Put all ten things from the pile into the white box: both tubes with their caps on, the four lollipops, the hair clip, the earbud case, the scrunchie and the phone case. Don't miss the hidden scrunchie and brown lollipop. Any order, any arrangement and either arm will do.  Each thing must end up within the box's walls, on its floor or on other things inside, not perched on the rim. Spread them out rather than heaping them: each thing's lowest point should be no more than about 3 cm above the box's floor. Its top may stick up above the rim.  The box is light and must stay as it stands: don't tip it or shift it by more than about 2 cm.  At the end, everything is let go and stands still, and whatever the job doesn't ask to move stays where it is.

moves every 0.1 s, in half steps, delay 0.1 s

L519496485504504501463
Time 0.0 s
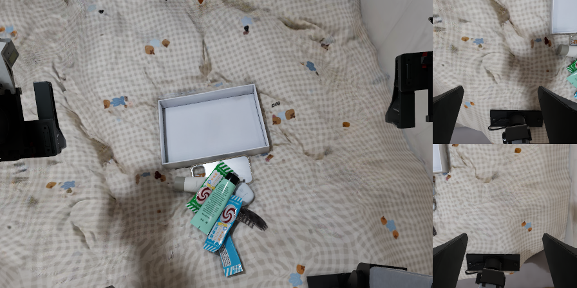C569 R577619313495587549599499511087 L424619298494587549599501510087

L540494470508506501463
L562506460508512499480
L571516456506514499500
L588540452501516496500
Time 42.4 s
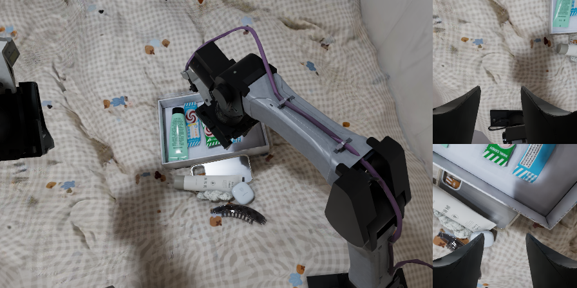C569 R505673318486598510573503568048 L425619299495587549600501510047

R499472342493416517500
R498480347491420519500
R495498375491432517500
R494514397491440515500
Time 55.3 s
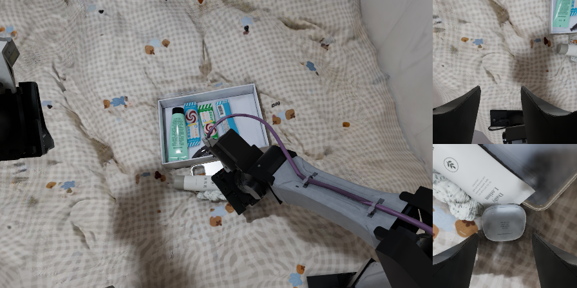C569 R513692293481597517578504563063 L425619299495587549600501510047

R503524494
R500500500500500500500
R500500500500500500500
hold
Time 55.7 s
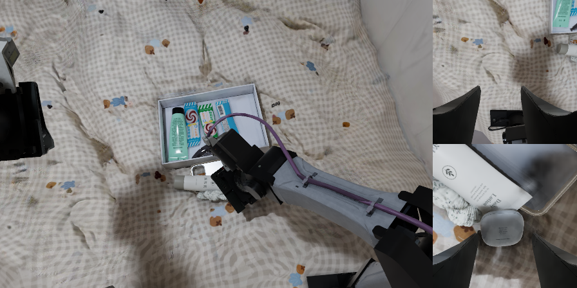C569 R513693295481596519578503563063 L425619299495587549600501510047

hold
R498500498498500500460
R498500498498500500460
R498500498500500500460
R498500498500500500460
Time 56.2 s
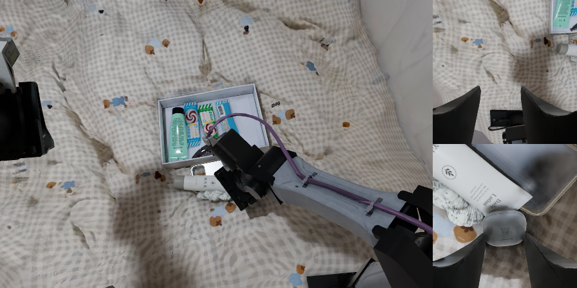C569 R513693295481596519578503562045 L425619299495587549600501510047

R498500498500498500460
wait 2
R489460506505498507490
R479422515510498512490
R470406529506492509490
R457402549505488509490
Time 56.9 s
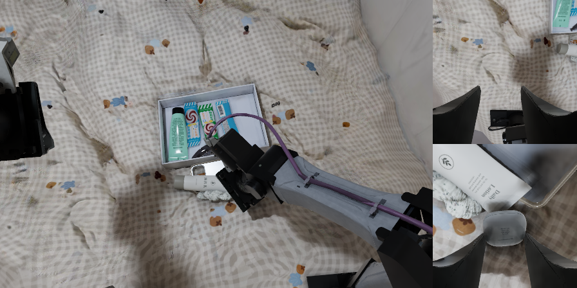C569 R514690294483597517578503562045 L425619299495587549600501510047

R434412586510476512490
R424436609510466510490
R415460625513458508490
R412472633515454507490
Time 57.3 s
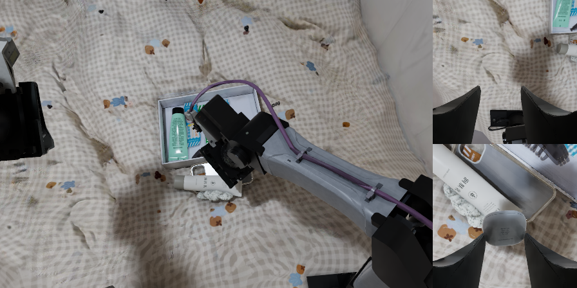C569 R504679306479596518572503569045 L425619299495587549600501510047

R409476636517452507490
R411478637519450505490
R411492635521450506490
R414504633524450504490
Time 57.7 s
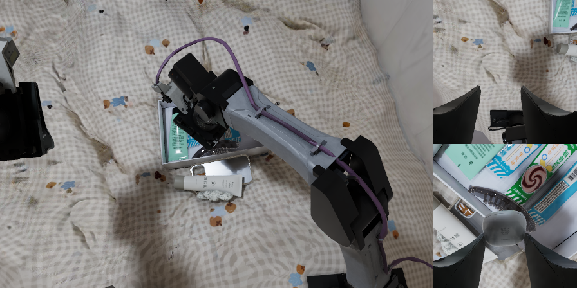C569 R490679328475595519557498582045 L425619299495587549600501510047

R430538612520458503490
R443562592518464503490
R467570559510476502490
R477566539504484503490
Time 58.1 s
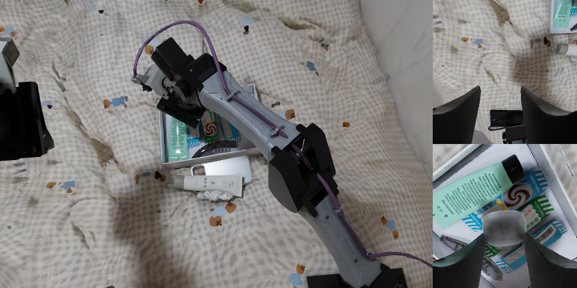C569 R479690344472594521541492591045 L425619299495587549600501510047

R486542524502490502490
R486524522503492505490
R486510520503494507490
R489518516501494504490
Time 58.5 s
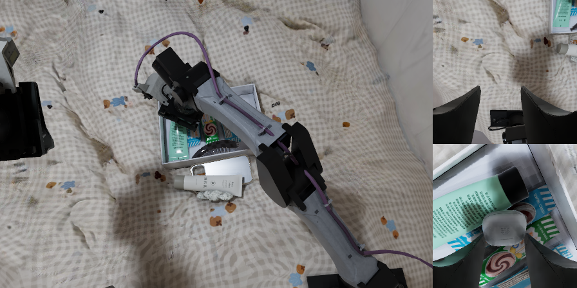C569 R478699346473594520537491592045 L425619299495587549600501510047

R495524507500496502490
R501532496496496497490
R503532492494498497490
R506532491494498497490
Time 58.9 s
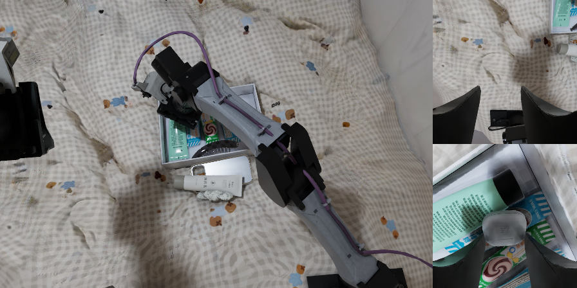C569 R477699348472594521537491592045 L425619299495587549600501510047

R505532493494496497490
R505532493495496495490
R505532493495496495490
R505532493494498497490
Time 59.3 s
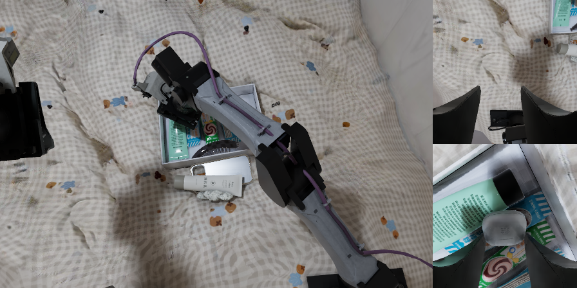C569 R477699348472594521537490592045 L425619299495587549600501510047

R507532493494498497490
R507532493495498495490
R507520493495496495514
R507508493495498495512
R500456498504498503510
R488400510516498515500
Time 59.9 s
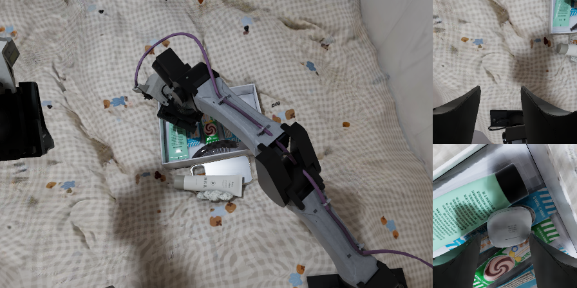C569 R478700347474594519537492593056 L425619299495587549600501510047

R487366496518492515500
R485334481520486516500
R487336437515480507500
R492360395509474497500
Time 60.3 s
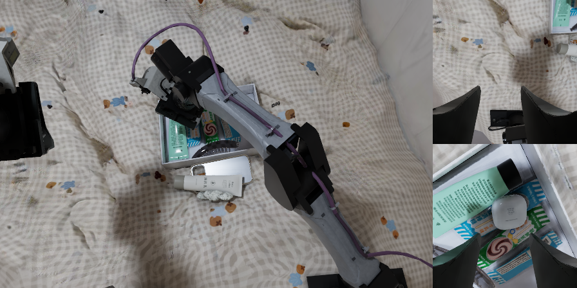C569 R478688345470593522536489593056 L425619299495587549600501510047

R496406361509470495500
R500440350510470500500
R507462355510474502500
R509468366511478504500
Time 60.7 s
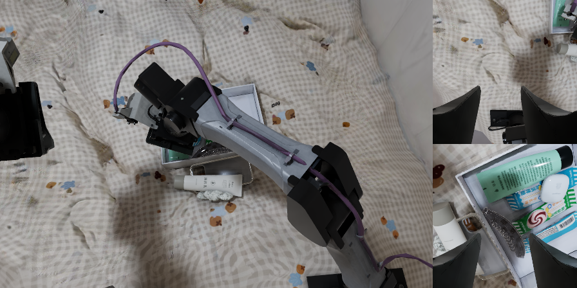C569 R477677321469593518521488597056 L425619299495587549600501510047

R506486395511482504500
R504502418510486504500
R506516456506494501500
R507524483
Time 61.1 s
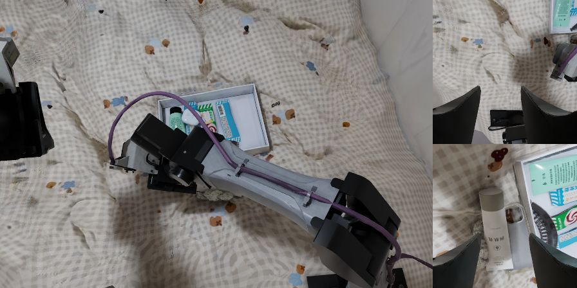C569 R478680303467593517509485598056 L425619299495587549600501510047

R506520501502500500500
R506522503498500498500
R504512503
R502510502
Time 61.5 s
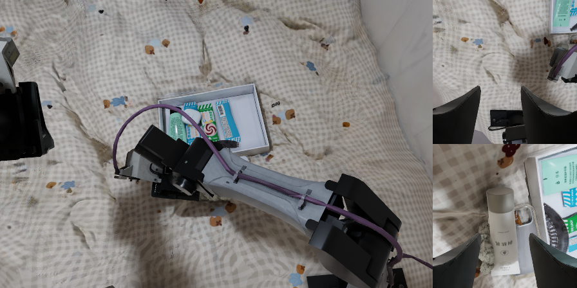C569 R479684301468593517509485598056 L425619299495587549600501510047

R500506502
R500504502
hold
hold
R500504502
R500504502
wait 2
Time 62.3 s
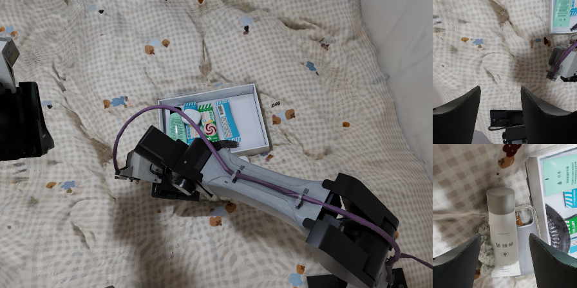C569 R479685301469593517509485599056 L425619299495587549600501510047

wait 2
R504506503
R506510503
R510516502
R510516504
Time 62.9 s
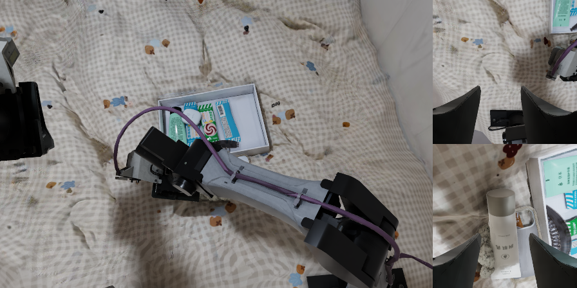C569 R479686301468593517509485598056 L425619299495587549600501510047

R509510506
R507510505
R505514505
R504518503
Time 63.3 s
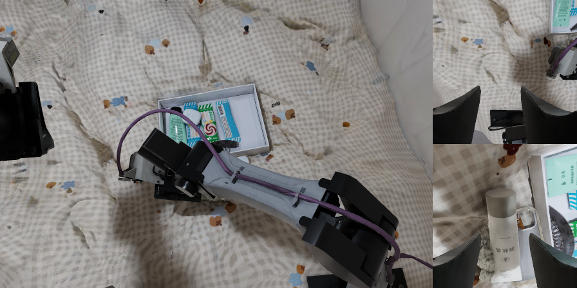C569 R479688301468593517509485598056 L425619299495587549600501510047

R506520503
R506520503
R506518503
R504516503
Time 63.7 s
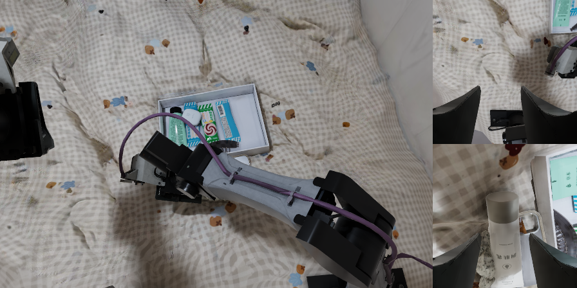C569 R479691301468593517509485598056 L425619299495587549600501510047

R506518503
R504518503
R506518503
R506518503
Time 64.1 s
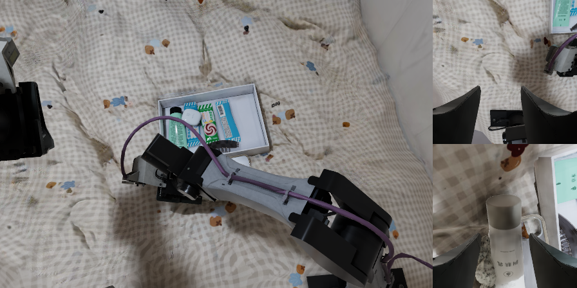C569 R479694301468593517509485598056 L425619299495587549600501510047

R504518503
R504518503
R506518503
R506514501
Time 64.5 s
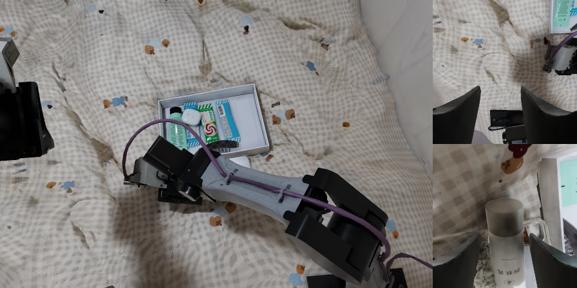C569 R479697301468593518509485598056 L425619299495587549600501510047

R504512499
R505508497
R503508496
R503508496
R503508496
R503508496
R503508496
R503506496
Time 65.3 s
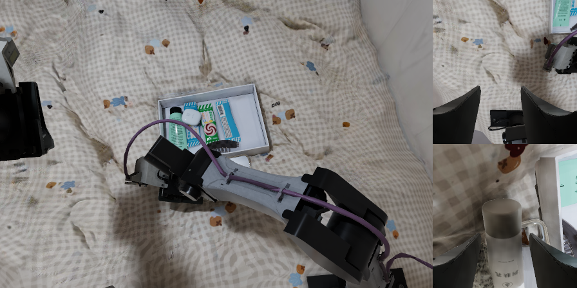C569 R480698302468593518509484598056 L425619299495587549600501510047

R501506494
R501504496
R501504494498498500460
R501504496498498500460
R500500498498500500463
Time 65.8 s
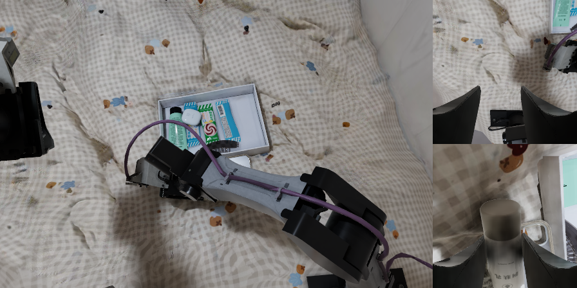C569 R480698302469593517508484598038 L425619299495587549600501510047

R500500498498500500464
R500500498500500500464
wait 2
R489458506503500507490
R478414512506500513490
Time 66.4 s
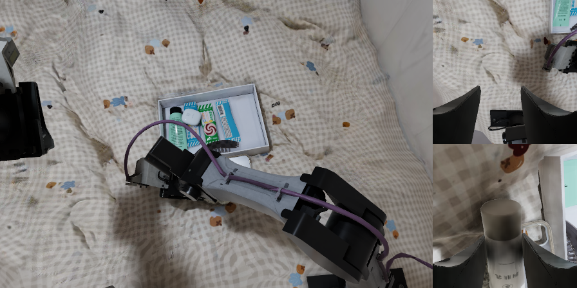C569 R480698302469593517508485598038 L425619299495587549600501510047

R484380522508500514490
R481346537511502520490
R494340570513530520490
R512352595513556519490
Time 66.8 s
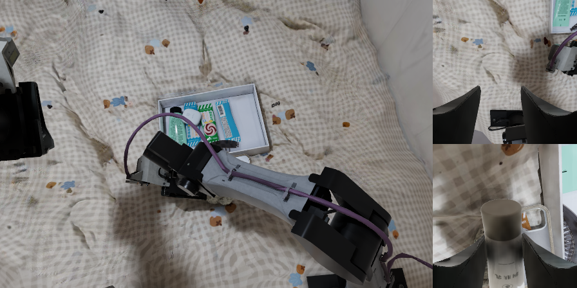C569 R483691302473595515509487599038 L425619299495587549600501510047

R532398609510574512490
R547436614505584507490
R552458619505586505490
R555474617504586503490
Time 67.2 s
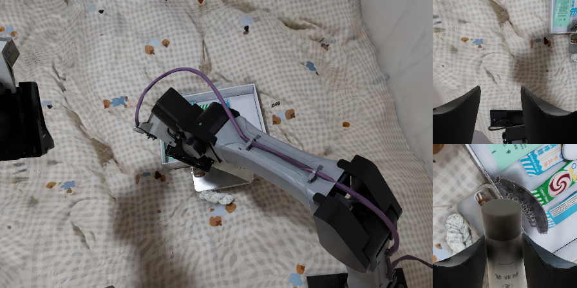C569 R489681317478595523541488590038 L425619299495587549600501510047

R555472615506586503490
R553464617509586506490
R552462619511586506490
R554466619511586504490
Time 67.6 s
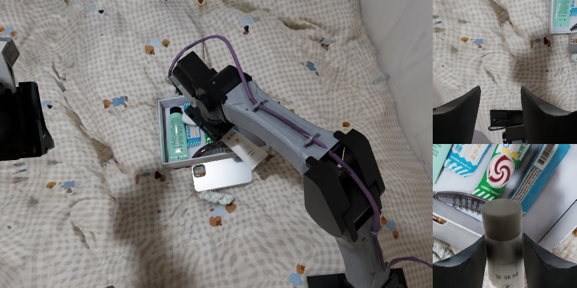C569 R500682333492596526574488566038 L425619299495587549600501510047

R553484615511586504490
R553502613512586502490
R544528595512572502490
R536548584514556502490
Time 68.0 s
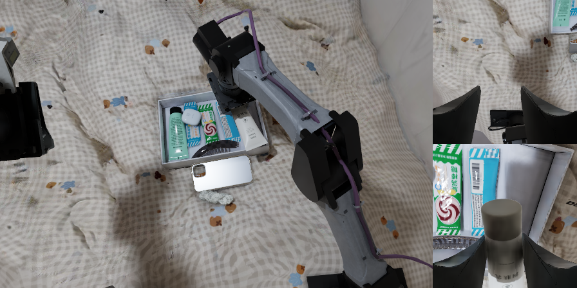C569 R509686349505597525594487531038 L425619299495587549600501510047

R524558549510534500490
R513558529508520499490
R510540512506510499490
R511532504503508496490
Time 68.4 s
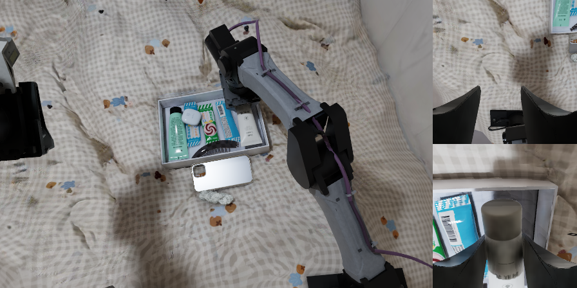C569 R513700356509596526598487515038 L425619299495587549600501510047

R509520506505506497490
R509522506505506497490
R504524503503504496490
R498524500500504498490
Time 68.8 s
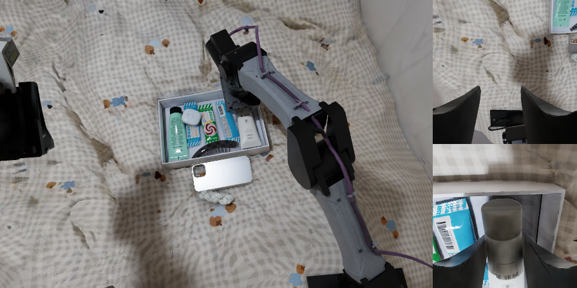C569 R513701356508596526598487514038 L425619299495587549600501510047

R500522500
R500522500
R502524500
R502522502
R502522502
R502522502
R502522502
R502522502
R502516502500504498514
R502508502500504498511
R495474507504504501509
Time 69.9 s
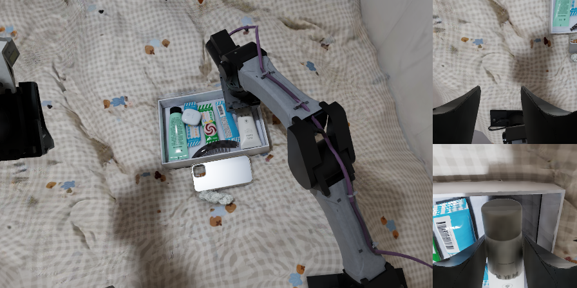C569 R513701356509596526598487514043 L425619299495587549600501510047

R485440514508504503500
R475384506510490510500
R464334500513476517500
R459334456507452519500
